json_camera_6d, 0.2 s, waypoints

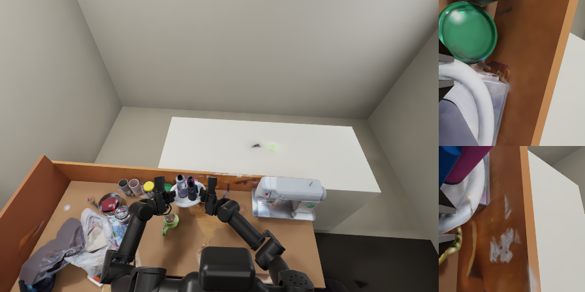R -86 263 1298, -23 -17 96, 96 11 26, 23. L -282 277 1274, 7 -3 100, 98 -17 -7, 20. Camera 1329, 2 -63 -78
{"right": {"position": [-0.086, 0.263, 1.298], "rotation": [0.146, -0.979, -0.140, 0.961, 0.107, 0.255], "gripper": 0.023}, "left": {"position": [-0.282, 0.277, 1.274], "rotation": [-0.168, -0.986, -0.021, 0.983, -0.166, -0.071], "gripper": 0.020}}

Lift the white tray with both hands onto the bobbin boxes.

{"right": {"position": [-0.098, 0.253, 1.309], "rotation": [0.145, -0.977, -0.157, 0.965, 0.104, 0.243], "gripper": 0.000}, "left": {"position": [-0.293, 0.270, 1.289], "rotation": [-0.173, -0.985, -0.026, 0.983, -0.171, -0.067], "gripper": 0.000}}
